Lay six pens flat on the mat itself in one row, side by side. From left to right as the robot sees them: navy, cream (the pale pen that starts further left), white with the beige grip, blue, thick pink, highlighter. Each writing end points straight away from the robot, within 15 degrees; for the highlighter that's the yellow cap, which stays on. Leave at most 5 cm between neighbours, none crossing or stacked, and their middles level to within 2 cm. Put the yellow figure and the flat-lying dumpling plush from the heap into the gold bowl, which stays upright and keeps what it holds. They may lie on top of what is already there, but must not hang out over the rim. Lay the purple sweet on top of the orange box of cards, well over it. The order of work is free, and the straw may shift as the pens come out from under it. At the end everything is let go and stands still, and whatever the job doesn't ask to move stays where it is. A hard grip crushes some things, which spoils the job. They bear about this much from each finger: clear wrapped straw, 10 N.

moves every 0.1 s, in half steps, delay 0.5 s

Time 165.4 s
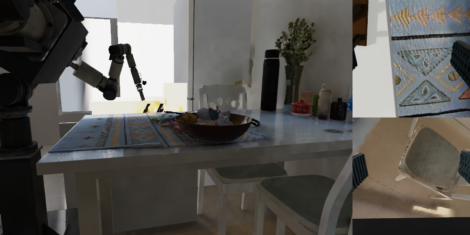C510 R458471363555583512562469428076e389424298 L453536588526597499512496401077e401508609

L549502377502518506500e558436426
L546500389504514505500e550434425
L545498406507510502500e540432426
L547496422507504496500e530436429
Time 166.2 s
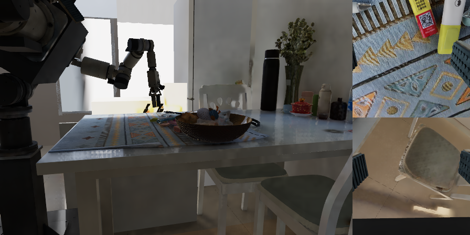C510 R458471363555583512562469428076e389424298 L477539533510599491481493402077e426485582

L517492489e502482480
L506496498e501494492
hold
hold
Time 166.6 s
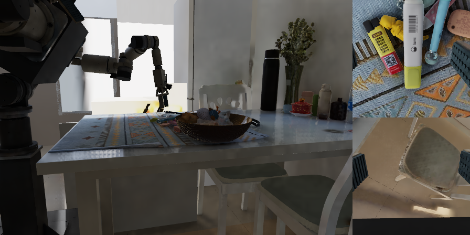C510 R458471363555583512562469428076e389424298 L487537521516599495481498402077e430475570

hold
hold
L503504500502500499492
L504510499502500499492
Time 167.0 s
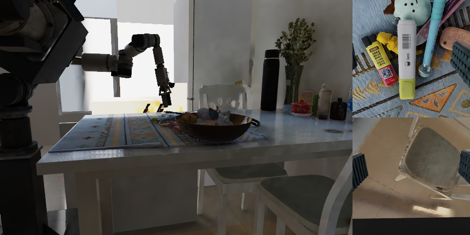C510 R458471363555583512562469428076e389424298 L489536520518598496482499402077e431472566

L503512497500500500483
L502512499500502500483
L502512499500502500483
L502512499500500500483
L504518499500500500483
L504526499500500500485e500498497
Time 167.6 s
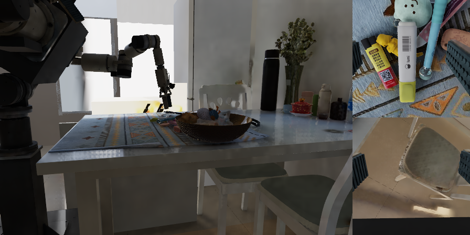C510 R458471363555583512562469428076e389424298 L490538520518598496482500402066e430473566

L504526499501500502492e500498497
L505518503
L502514499
L502514499
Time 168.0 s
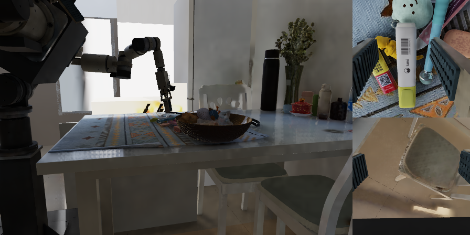C510 R458471363555583512562469428076e389424298 L491541519518598496481500402039e430474565

L503514500
L500508500500500500492
L500502500500500500492
L500500500500500500483
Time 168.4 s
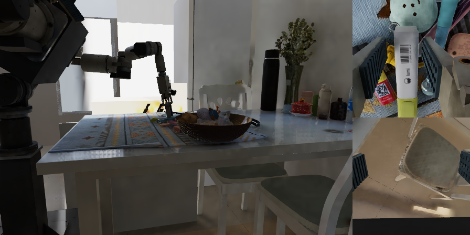C510 R458471363555583512562469428076e389424298 L491546519518598497481500402032e430474564

L500500500500500500485
L500500500500500500486
L500500500500500500492
L500500500500500500492
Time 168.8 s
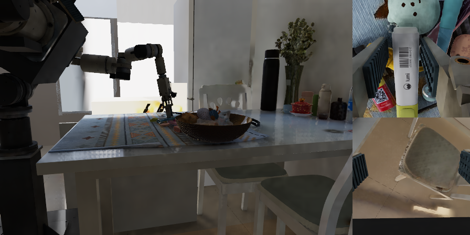C510 R458471363555583512562469428076e389424298 L492547519518598497481500402025e430475563

L500490500500500500492
L500480500
L502474499
L502472499e505474509
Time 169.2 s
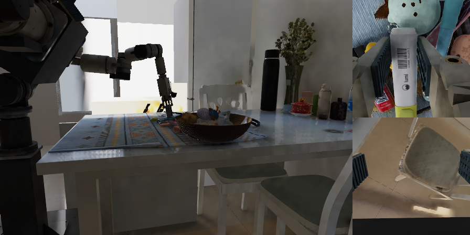C510 R458471363555583512562469428076e389424298 L492547519518598497481500402022e430475563

L500472500e505474509
L503472503
L500474500
L500472500
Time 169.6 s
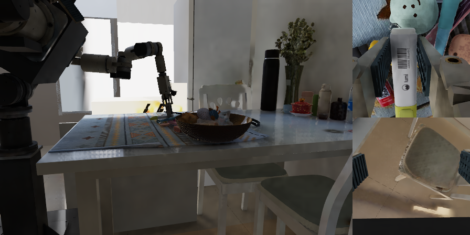C510 R458471363555583512562469428076e389424298 L492544519518598497481500402022e430473564

L502472499
L502478499
L500478500
L500474500
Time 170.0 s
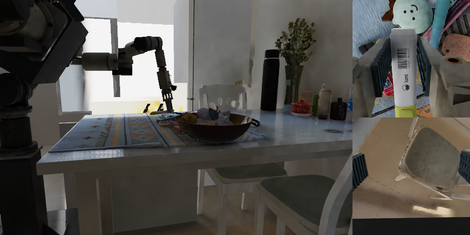C510 R458471363555583512562469428076e389424298 L492538519518598497481500402022e431468564

L502474499
L502482499e502476506
L500492500506540498490e502482509
L501496504515578496490
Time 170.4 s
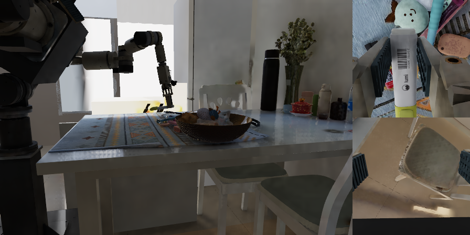C510 R458471363555583512562469428076e389424298 L492532519518598497481500402022e431465564

L500500500516586497490
L500500500516586497490
L501500502516584497490
L500500500516586497490
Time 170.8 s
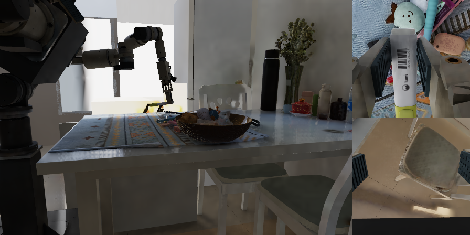C510 R458471363555583512562469428076e389424298 L492529519518598496467503406022e431461564

L500500500509546498490
hold
hold
hold
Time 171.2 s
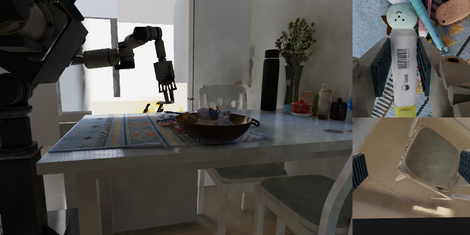C510 R458471363555583512562469428076e389424298 L492529519518598497415514450022e431460565

L495502497500504500490e500502500
L481510490503516503490e500506500
L460522483506532508490e500514497
L441530476508546509490e499522498
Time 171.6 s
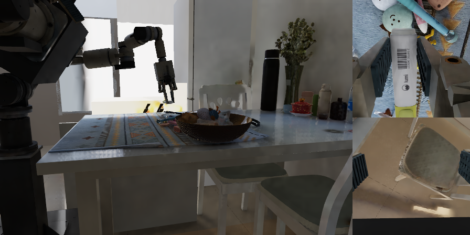C510 R458471363555583512562469428076e389424298 L492529519518598497406516468022e431461565

L429532470508558509490e498526501
L418534469509566511490e497530500
L411534470507572512490e497532497
L409530471506576511490e496534498
L409524474505578509490e494536499
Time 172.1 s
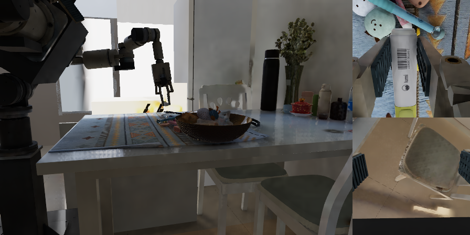C510 R458471363555583512562469428076e389424298 L483533516513599497401512492022e431463565

L411518477502578509490e494536499
L418514482501572507490e493534501
L426510486499566506490e493532501
L437506490498560504490e493528501
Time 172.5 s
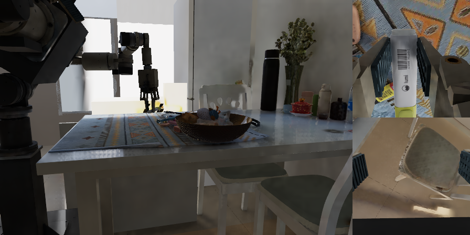C510 R458471363555583512562469428076e389424298 L464540509503600499412503547022e431470565

L450504492497548503490e494524502
L464502494497534503490e496518501
L479502497498520501490e497510500
L492500499500508500490e498502501
